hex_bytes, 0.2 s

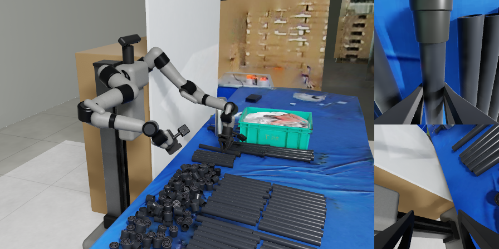R -68 661 1572, 17 35 92, 60 70 -38, 54. L 206 804 1788, -12 97 -21, -49 -24 -84, 23. Camera 826, 0 34 94, 100 0 0

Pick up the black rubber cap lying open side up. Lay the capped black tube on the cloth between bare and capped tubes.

8008008008008008006337ED7F18337F67FA7FCFFF
